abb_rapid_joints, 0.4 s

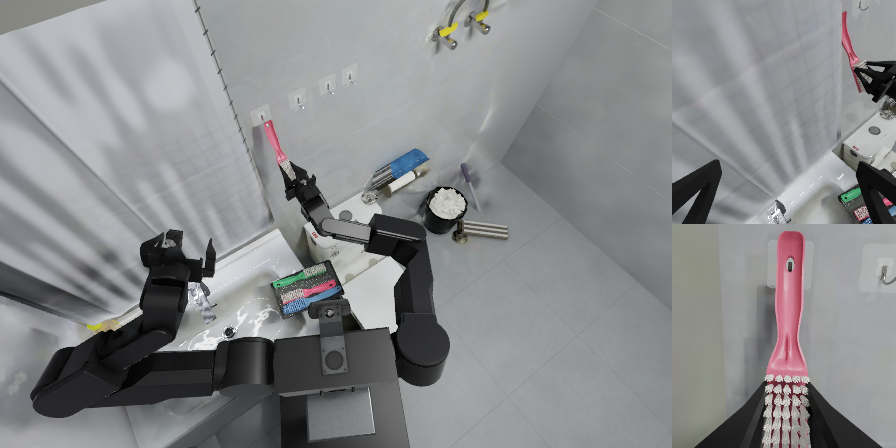R joints -70 9 72 -93 -51 -47 11, 578 96 525, 85 47 24, 48 -88 3, 29. L joints -9 -103 72 141 93 45 -81, 265 308 680, 93 0 -36, -11 -96 -28, 99. Camera -119 -8 1383, 49 -3 -87, -10 -100 -2
T_ROB_R: MoveAbsJ [-69.8,9.3,71.7,-93.1,-50.7,-46.9,10.7], vmax, fine, tool0;
T_ROB_R: g_MoveTo 28.7;
T_ROB_L: MoveAbsJ [-8.7,-102.6,71.9,140.7,93.4,45.2,-81.1], vmax, fine, tool0;
T_ROB_L: g_MoveTo 99.0;

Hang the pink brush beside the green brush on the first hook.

T_ROB_R: MoveAbsJ [-69.7,8.7,71.3,-91.1,-51.5,-45.6,9.9], vmax, fine, tool0;
T_ROB_R: g_MoveTo 15.5;
